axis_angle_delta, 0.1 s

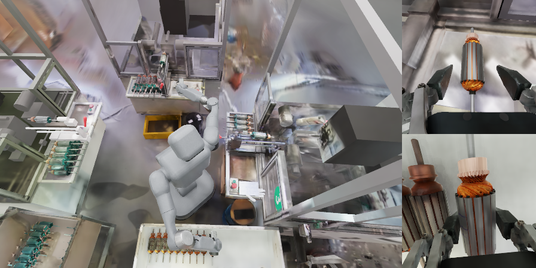R 486 -151 37, 1 1 -100, 64 77 1, 53. L -786 506 377, -63 39 -67, 56 83 -4, 71. Camera 440 -235 1852, -39 32 -86, 63 78 0

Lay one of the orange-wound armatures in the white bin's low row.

right position: -0.5 0.2 -0.7; rotation: 0.21 0.55 0.80 0.6; gripper: 1.1
left gripper: 7.2
